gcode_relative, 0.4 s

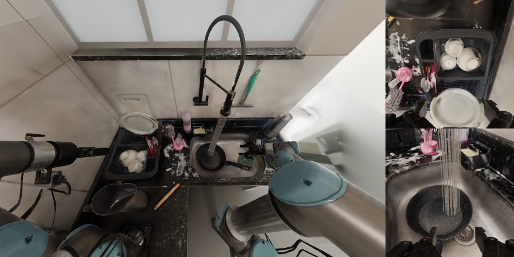R 514 -398 85, 27 66 -70, 93 -38 0, 62. L 369 371 424, 46 1 -89, -1 100 0, 88. Camera 176 -30 853, 58 0 -82, -1 -100 0

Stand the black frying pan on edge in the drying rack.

T1 G91 G1 X-31.4 Y-3.6 Z-43.8 A-1.9 B0.7 C0.0 S61.6
